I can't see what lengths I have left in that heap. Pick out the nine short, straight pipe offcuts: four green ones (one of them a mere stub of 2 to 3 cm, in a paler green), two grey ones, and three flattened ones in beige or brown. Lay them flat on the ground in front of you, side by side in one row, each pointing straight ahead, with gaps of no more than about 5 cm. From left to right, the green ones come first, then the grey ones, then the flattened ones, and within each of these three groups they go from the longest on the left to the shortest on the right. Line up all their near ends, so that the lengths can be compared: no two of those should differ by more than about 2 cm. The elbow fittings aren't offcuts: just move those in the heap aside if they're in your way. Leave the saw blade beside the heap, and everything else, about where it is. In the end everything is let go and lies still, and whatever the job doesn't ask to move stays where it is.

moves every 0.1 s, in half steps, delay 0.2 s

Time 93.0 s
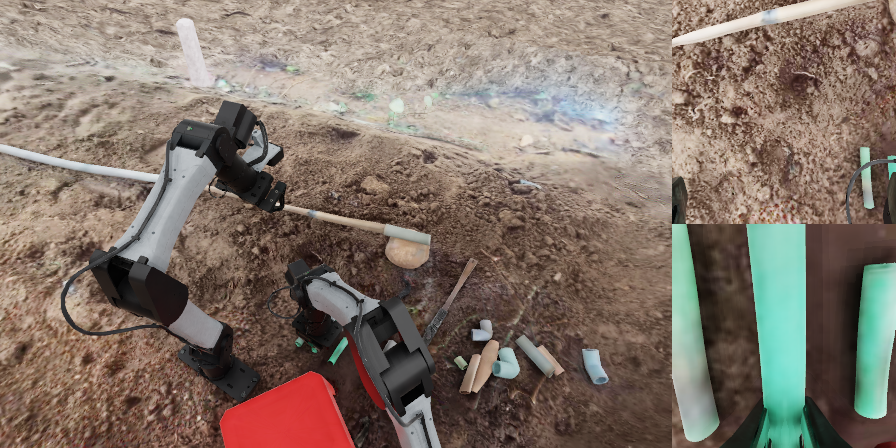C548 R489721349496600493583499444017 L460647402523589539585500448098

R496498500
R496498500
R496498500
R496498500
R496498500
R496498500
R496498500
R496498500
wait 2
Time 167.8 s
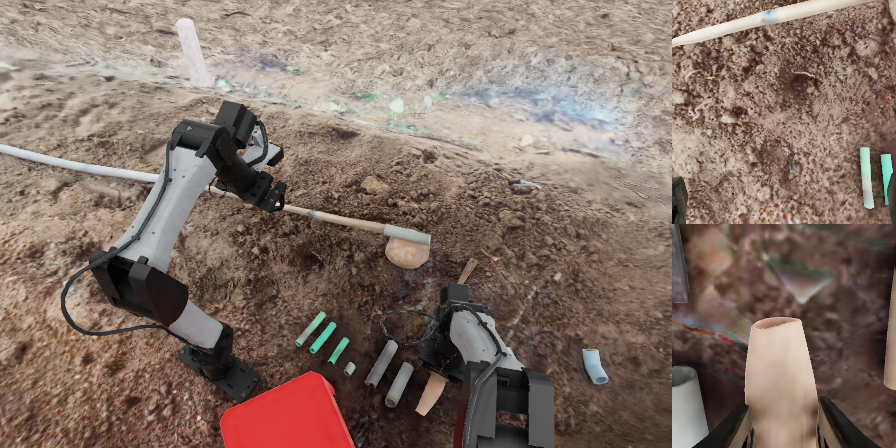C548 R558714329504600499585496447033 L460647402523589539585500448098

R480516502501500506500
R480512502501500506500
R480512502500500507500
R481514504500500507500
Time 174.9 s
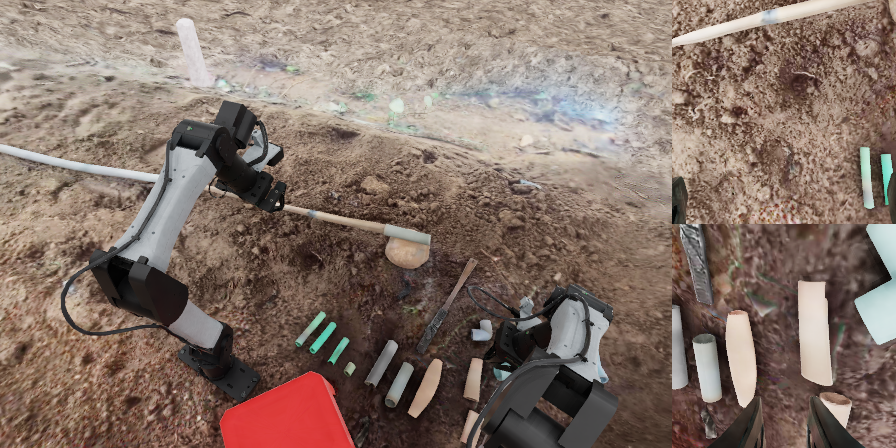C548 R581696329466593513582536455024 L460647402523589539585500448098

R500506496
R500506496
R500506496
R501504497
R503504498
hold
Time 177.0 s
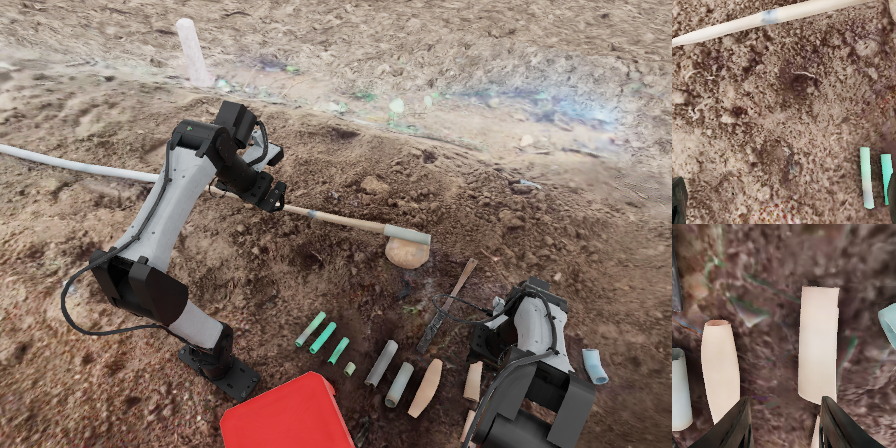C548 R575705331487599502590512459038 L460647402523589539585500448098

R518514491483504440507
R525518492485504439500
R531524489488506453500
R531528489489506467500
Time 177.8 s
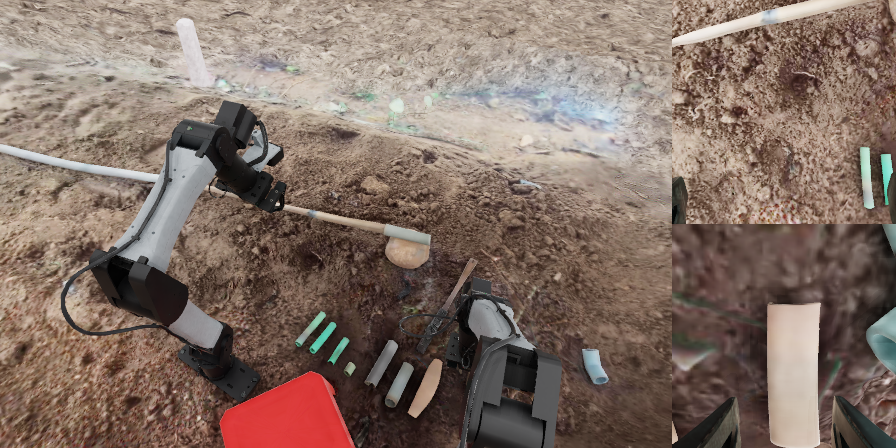C548 R577715329522597488589475461047 L460647402523589539585500448098

R514512496498502489500
R513512495498502492500
R511508496498502492500
R511508496498500492500
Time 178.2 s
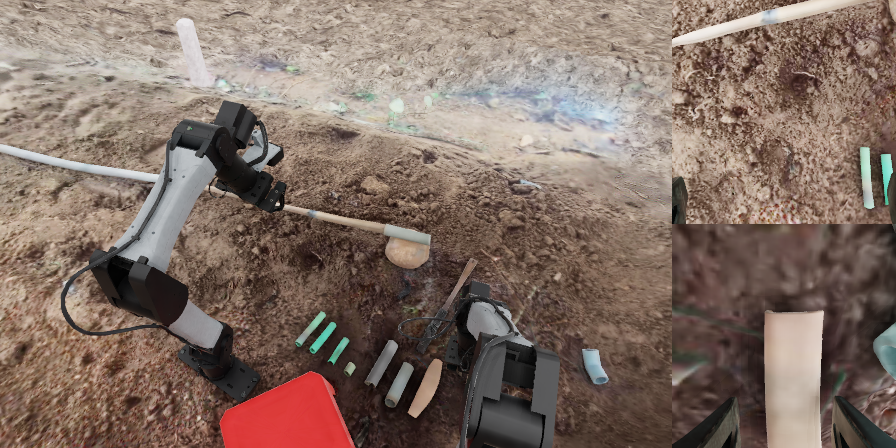C548 R577718329523597489588475461047 L460647402523589539585500448098

R514510496498500492500
R513506495498502492500
R513500495498502492500
R513498495498502492500
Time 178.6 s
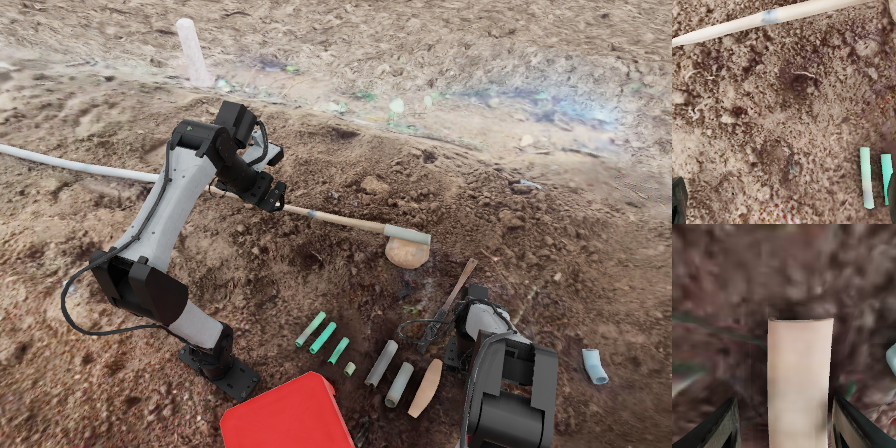C548 R577720329523597489588475461047 L460647402523589539585500448098

R513498495498502492500
R513498495498502492500
R513498495498502492500
R513498495498502492500
R513498495498502492500
R513498495498502492500
R513498495498502492494
R513498495498502492494
R513498495498502492488
R513498495498502492488
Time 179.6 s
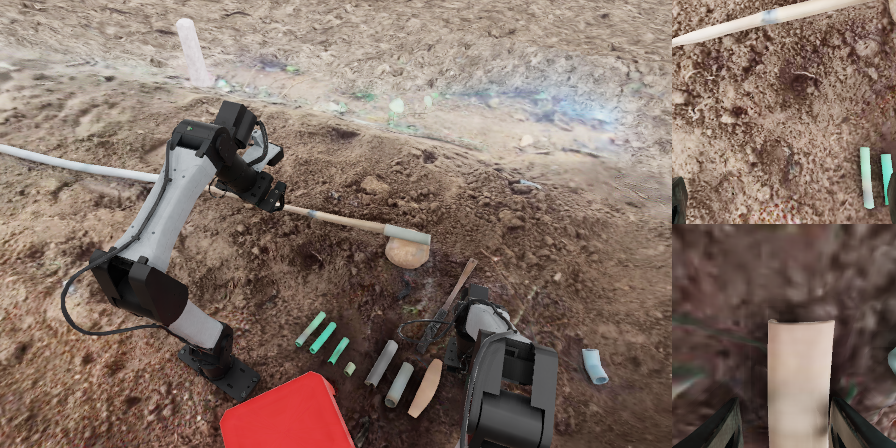C548 R577720329523597489588475461044 L460647402523589539585500448098

R511498496498502492488
R508498498499500494488
R504498500500500496488
R504498500500500496488
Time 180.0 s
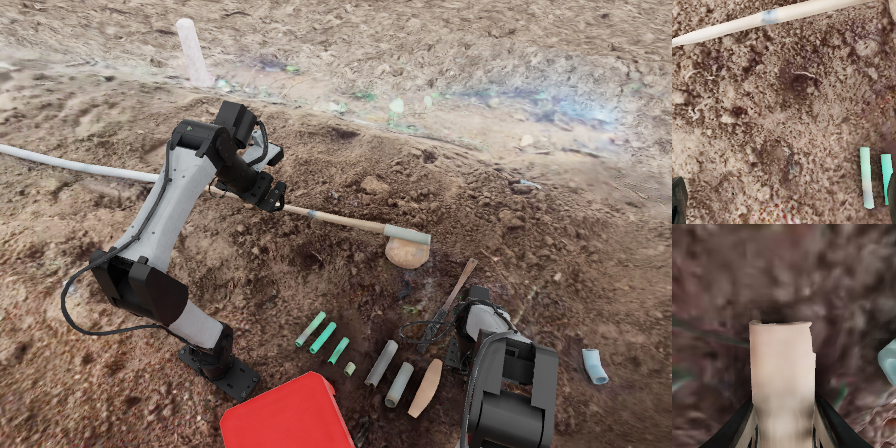C548 R578720329525596488588473461029 L460647402523589539585500448098

R504498500500500496494
R504498500500500496494
R504498500500500496494
R504498500500500496504
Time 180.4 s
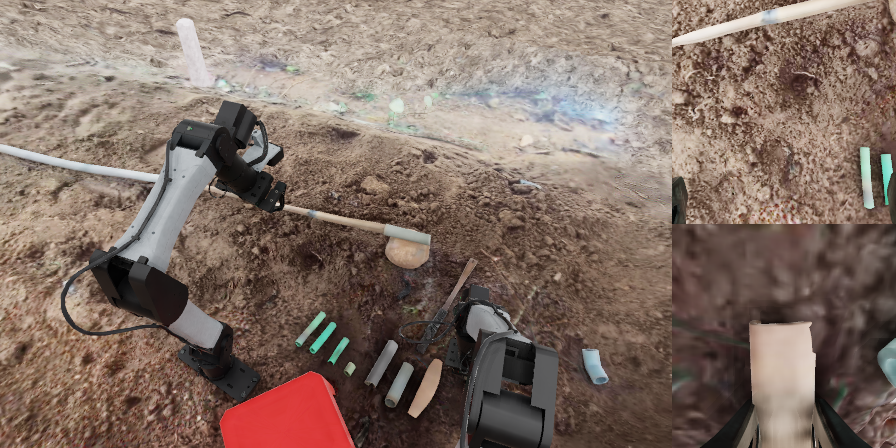C548 R578720329525596488588473461028 L460647402523589539585500448098

R504498500
R503498498
R504498500
R504498500
R503498498
R503498498
R509472511
R516444523
R517412529
R513396537511500498500
R490390511516504507500
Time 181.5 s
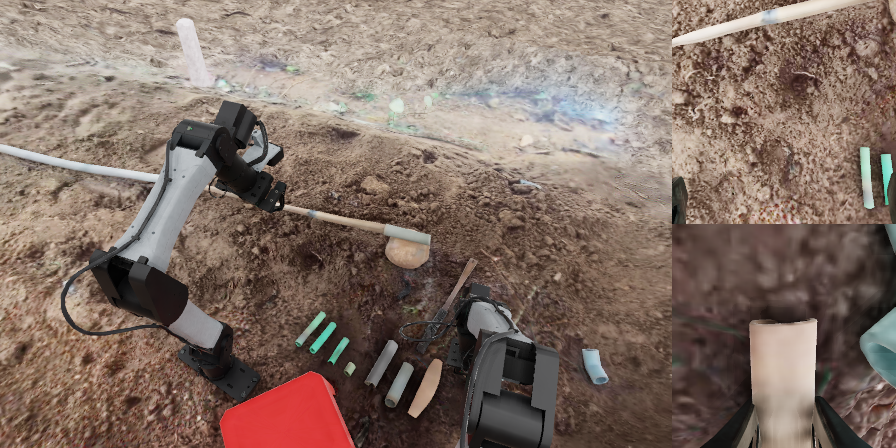C548 R579716328526595484588470462028 L460647402523589539585500448098

R472382491522508513500
R451410480527510519500
R437446477529512522500
R426480462523512526500
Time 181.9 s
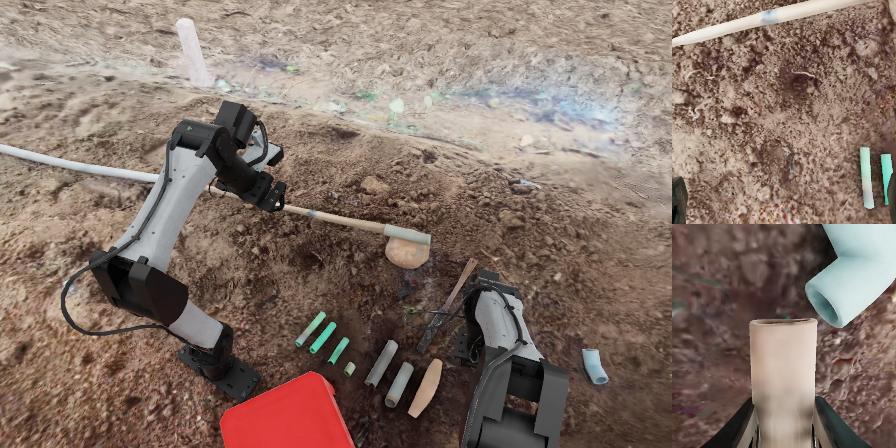C548 R578702325524596484587471461028 L460647402523589539585500448098

R421510449517512529500
R422524451517512532500
R426526462517512529500
R439538480519510528500
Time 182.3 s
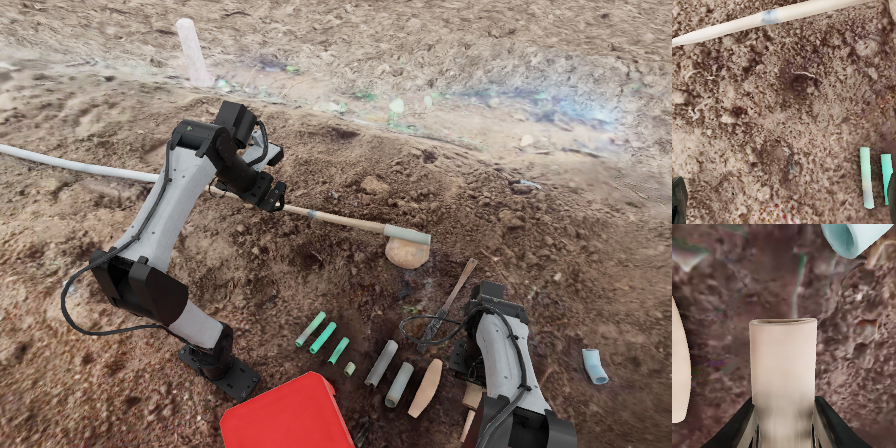C548 R570700317516598491587482454028 L460647402523589539585500448098

R450544490518510526500
R457534495513508522500
R468528501510504520500
R477524509511504514500
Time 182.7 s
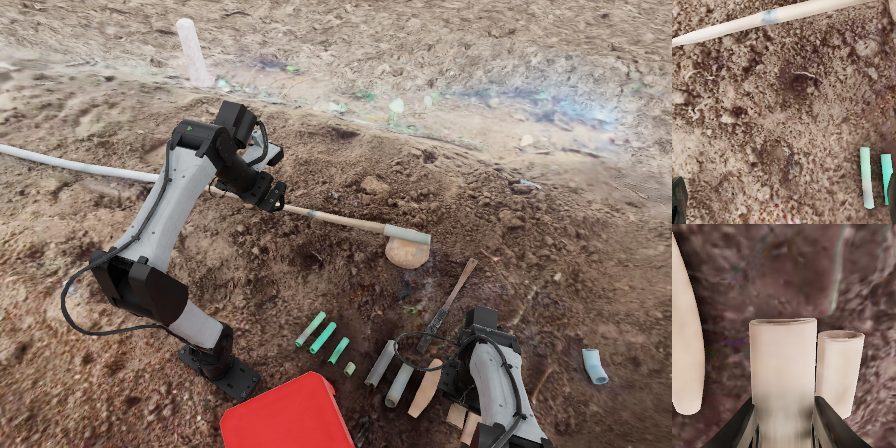C548 R563709312506600496586493449028 L460647402523589539585500448098

R481524507510504513500
R481518504504502511500
R483514503503502512500
R485512506504502511500
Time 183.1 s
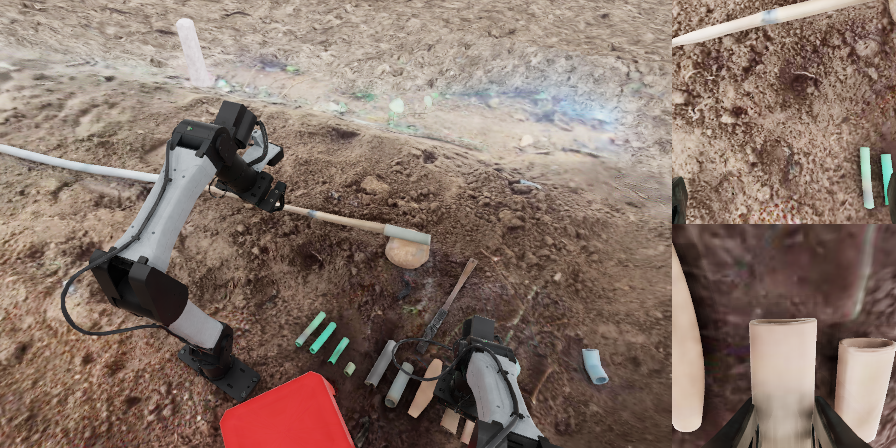C548 R562714311504600499585496448028 L460647402523589539585500448098

R485514506503502510500
R482514506503502510500
R484508505503502510500
R484508505503502510500
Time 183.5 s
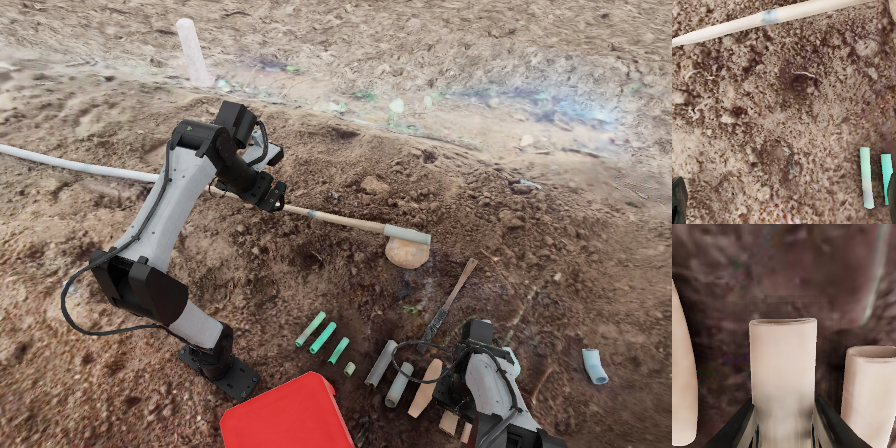C548 R562717311504600499585496447028 L460647402523589539585500448098

R484510508505500509500
R484506508503500510500
R484500505503500510500
R485496509503500510500
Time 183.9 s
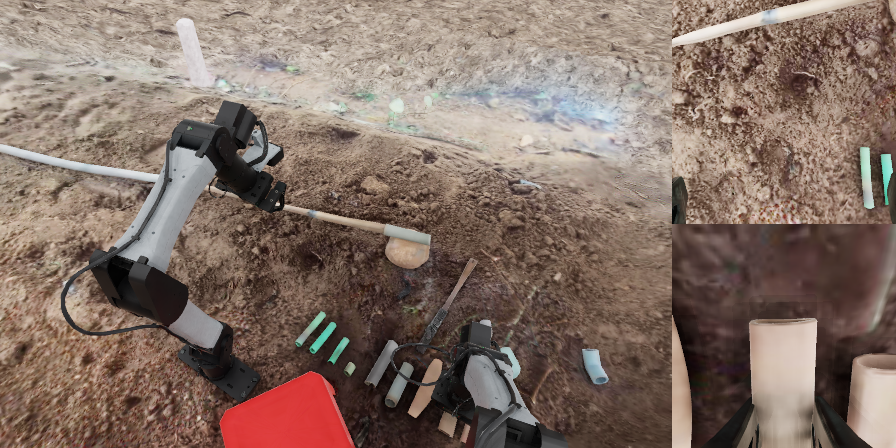C548 R562720311504600499585496447028 L460647402523589539585500448098

R485496509505500509500
R485496509505500509500
R485496509505500509500
R484496508505500509500
R485496509505500509500
R486496508505502509500
R488496507504502507500
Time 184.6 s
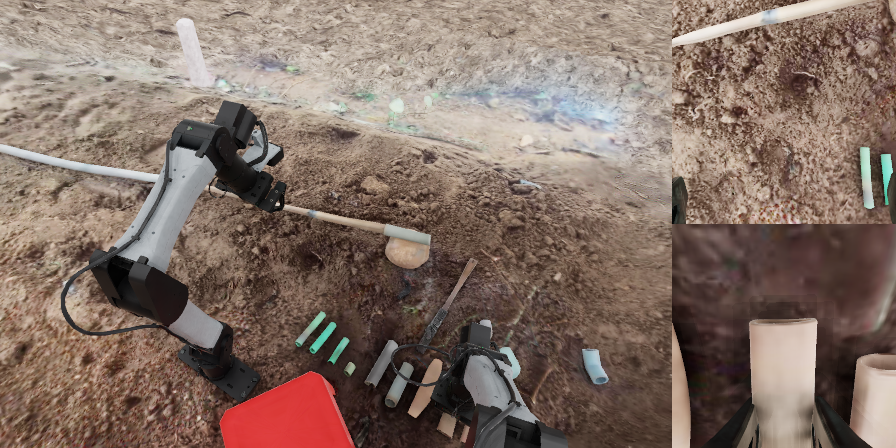C548 R562720311503600499585497447028 L460647402523589539585500448098

R488494507504500507500
R490494506504500507500
R490494506504500507500
R490494506504500507500
R490494506503500505500
R490496506503500505500
R491494508503500505500
R491494505503500505500
R492494507503500505500
R491494508503500505500
R491494508503500505500
R491494508503500505500
R491494508503500505500
R491494505503500505500
R492494507503500505500
R494494506
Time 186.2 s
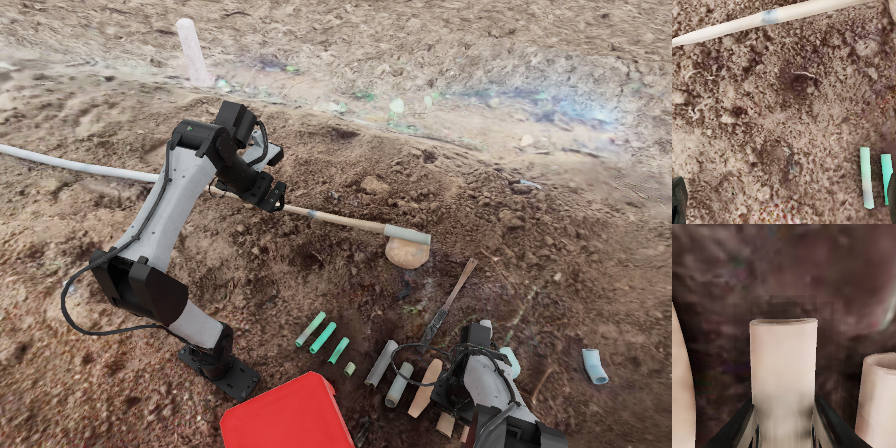C548 R561720311501600499585499447028 L460647402523589539585500448098

R496494505
R496494505
R497496507
R500500504
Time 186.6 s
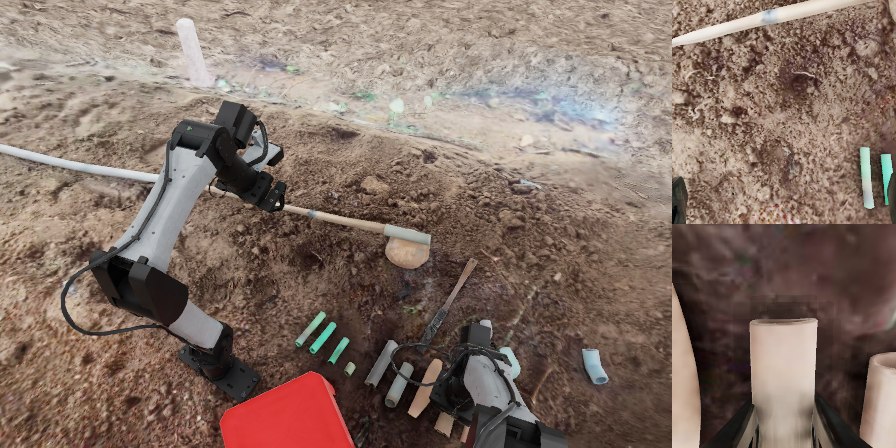C548 R561720311500600500585500447028 L460647402523589539585500448098

R501506502
R501508502
R499514498
R498518497
R498514497
R500500500500500500500
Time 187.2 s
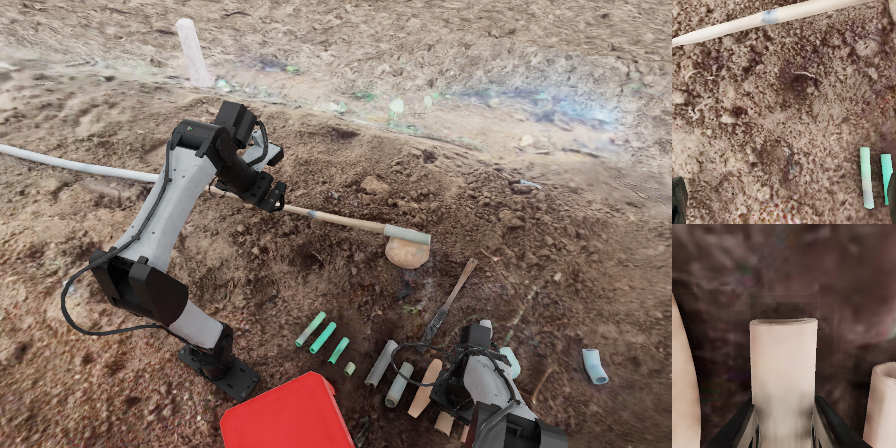C548 R561721312501600501585500447028 L460647402523589539585500448098

hold
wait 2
R498500501501500502514
R498500501500500500511
R500500500500500500506
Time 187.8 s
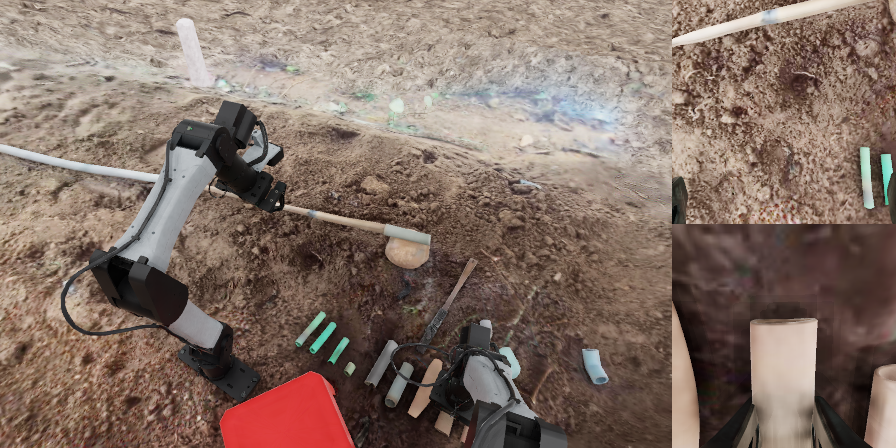C548 R561721312501600501585500447033 L460647402523589539585500448098

hold
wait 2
R504470514
R509440527
R509408534506500499500
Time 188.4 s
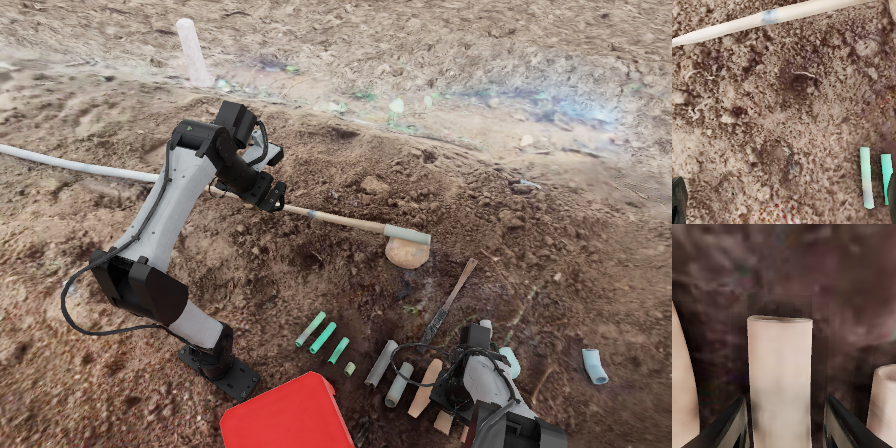C548 R561721312500600500585500447039 L460647402523589539585500448098

R508394537513500495500
R490384529520500490509
R477378532525500487509
R457382537530500484521
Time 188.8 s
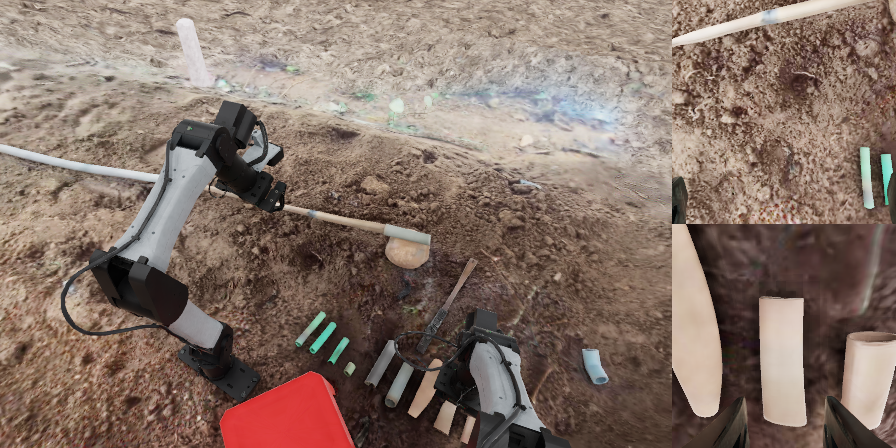C548 R561707313500600499585499447043 L460647402523589539585500448098

R447388541531504482517
R442398539529506483524
R443402541529510483516
R448410542527512484519
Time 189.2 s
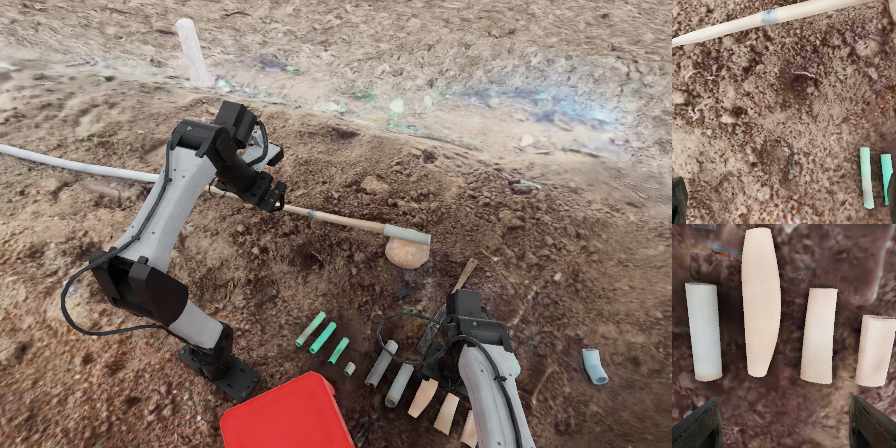C548 R552692318505599510587501451068 L460647402523589539585500448098

R453412542526514485512
R463422539524514486512
R468430536520514486507
R474440530516512488500
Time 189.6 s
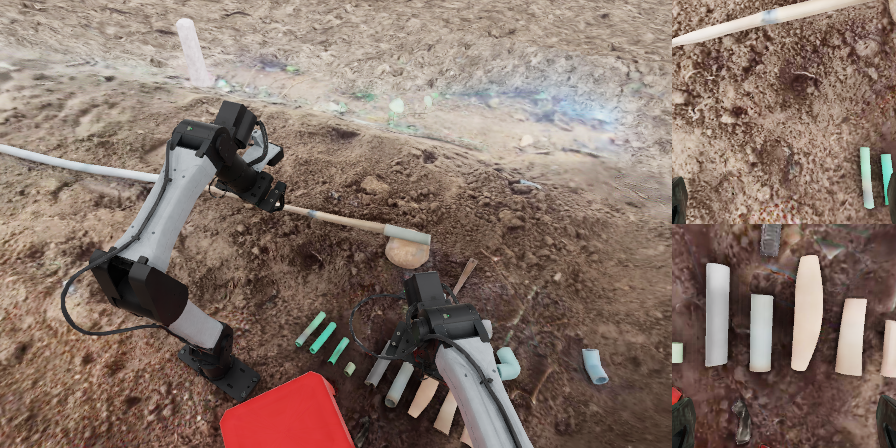C548 R540678324512597523587501451094 L460647402523589539585500448098

R478444529517510490500
R484454524514508492500
R488458519512506493500
R495468515510506494500
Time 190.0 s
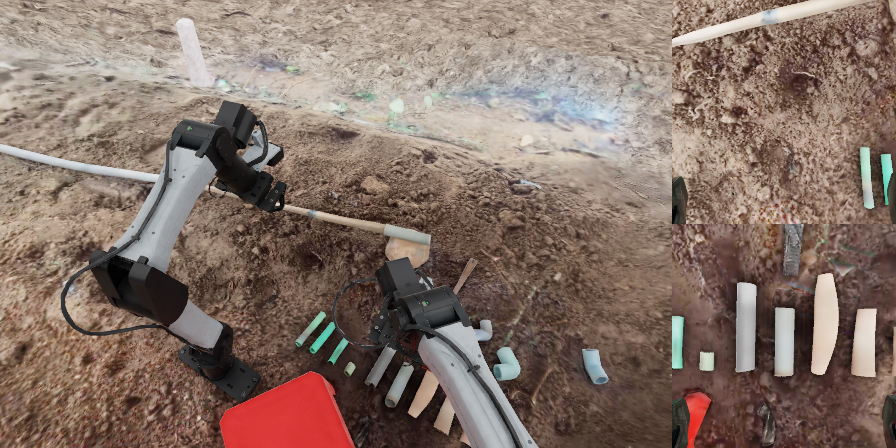C548 R536672328516595527586500449097 L460647402523589539585500448098

R500476512509504495500
R502480508507504496500
R501482506507502496500
R501482506507500496500
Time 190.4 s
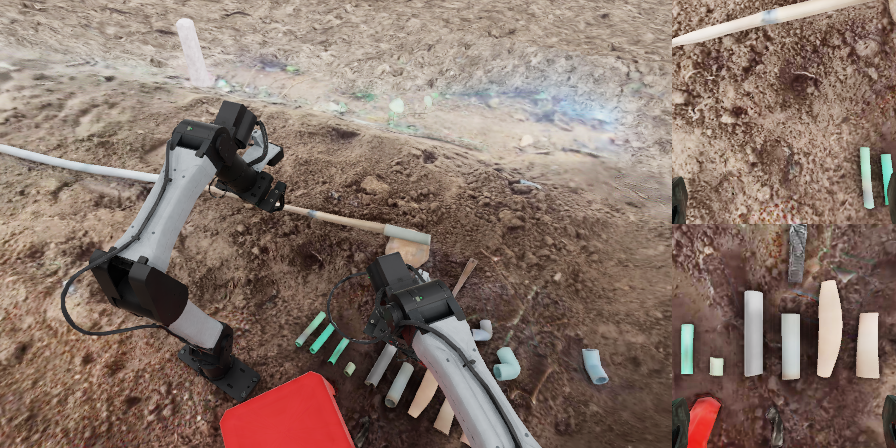C548 R534670329518594528585500447097 L460647402523589539585500448098

R501482506505500497500
R501482506505500497500
R501482506505500497500
R501482506505500497500
R501482506505500497500
R501482506505500497500
R502486503505500497500
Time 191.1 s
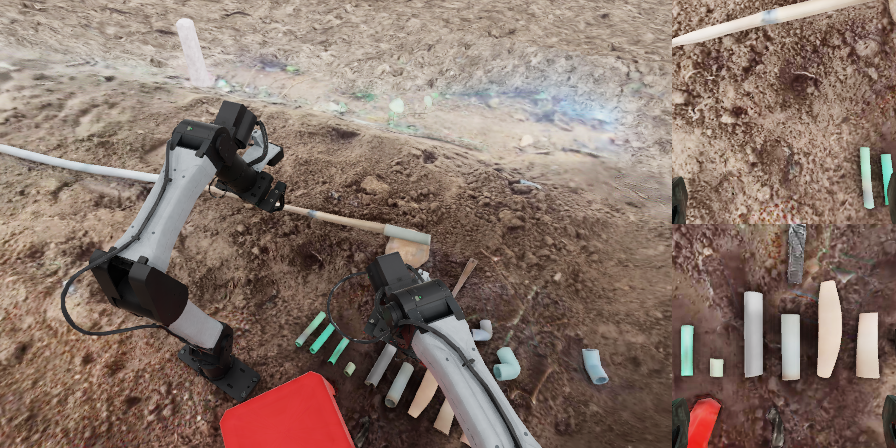C548 R534669329519594529585500447097 L460647402523589539585500448098

R501492502
R500496500
R500496500
hold
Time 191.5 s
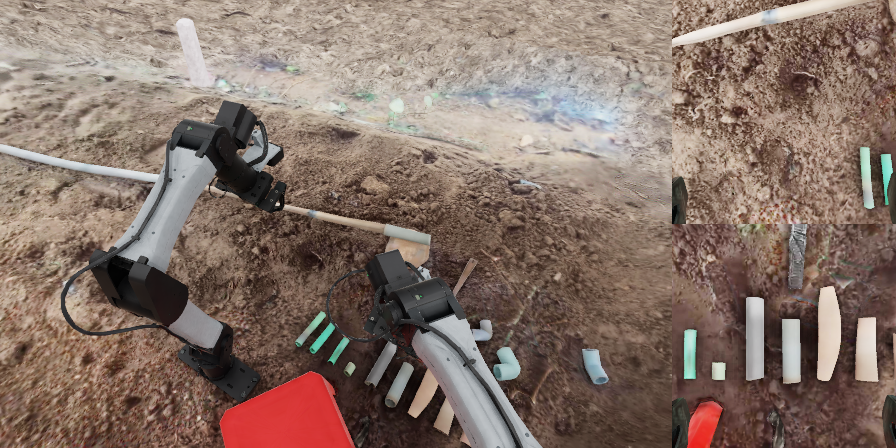C548 R534668330520593530585499447097 L460647402523589539585500448098

hold
hold
hold
hold
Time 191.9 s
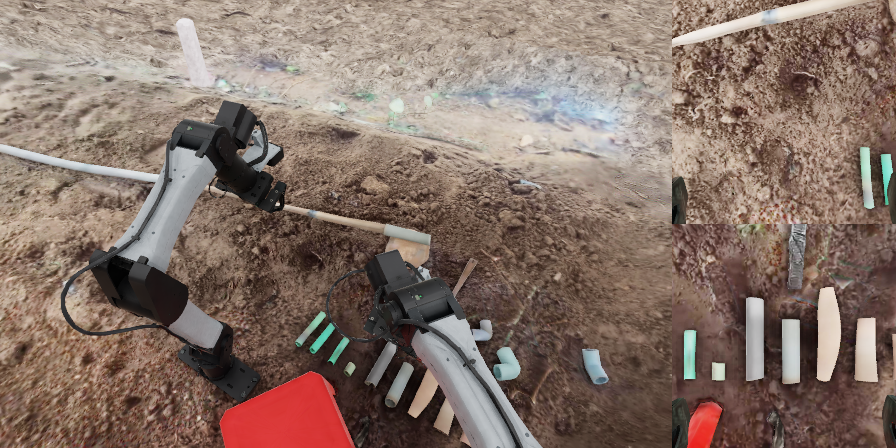C548 R534668330520593530585499447097 L460647402523589539585500448098

hold
hold
hold
hold
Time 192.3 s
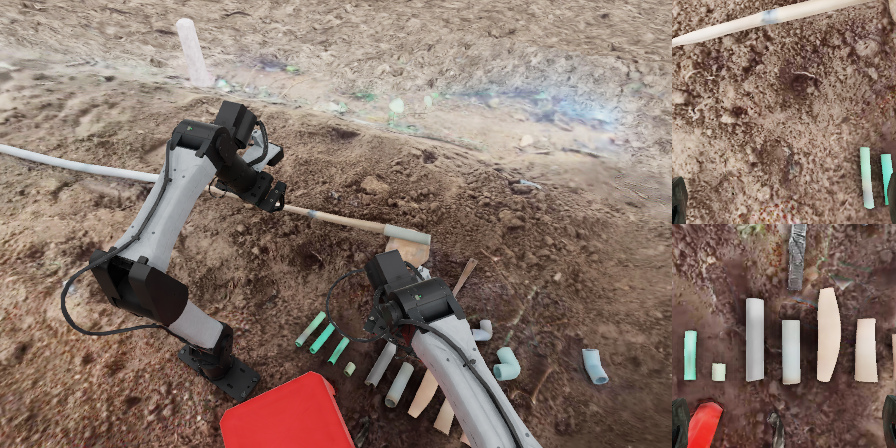C548 R534668330520593530585499447097 L460647402523589539585500448098

hold
hold
hold
hold
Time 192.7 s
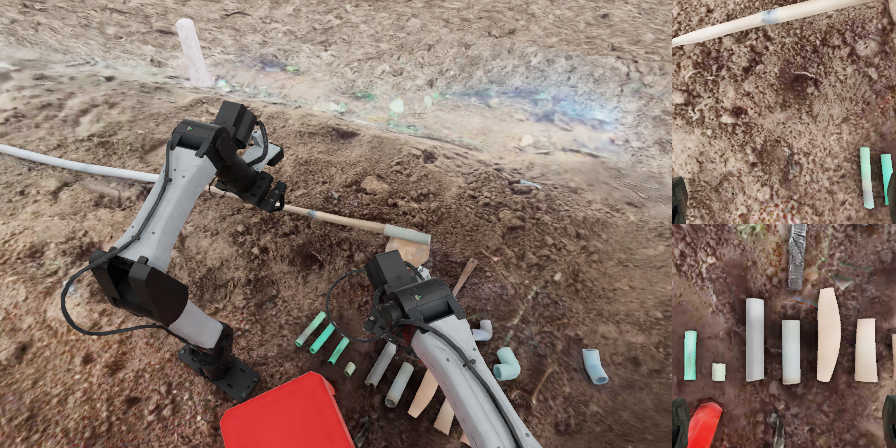C548 R534668330520593530585499447097 L460647402523589539585500448098

done
